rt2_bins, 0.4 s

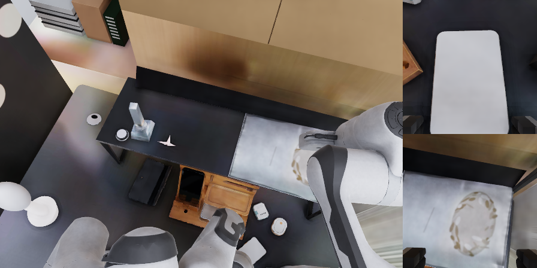R 330 -313 433, 23 -1 -97, -2 -100 0, 78. L 72 -137 22, 18 -19 -96, -76 -65 -2, 75. Camera 8 6 1133, 43 2 -90, 8 -100 1

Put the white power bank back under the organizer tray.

0 128 128 128 128 128 128 0 128 128 128 128 128 128 1
